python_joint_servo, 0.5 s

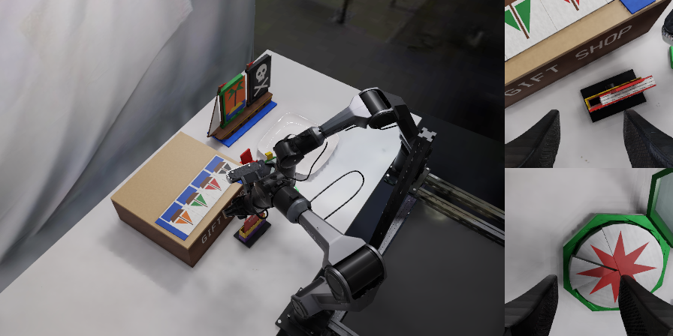R joints 52 125 -91 -4 63 30, 263 23 46, 4 -9 -100, 39 -91 10, 43. L joints -19 69 -50 0 50 7, 264 208 200, 42 -15 -90, -44 -90 -6, 47. Camera -109 693 1158, 36 -49 -79, -81 -59 0
right.servo_j([0.916, 2.178, -1.590, -0.064, 1.108, 0.529])
right.gripper.move(0.043)
left.servo_j([-0.335, 1.210, -0.874, -0.007, 0.878, 0.115])
left.gripper.move(0.047)

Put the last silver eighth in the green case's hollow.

right.servo_j([0.918, 2.170, -1.604, -0.062, 1.119, 0.523])
right.gripper.move(0.044)
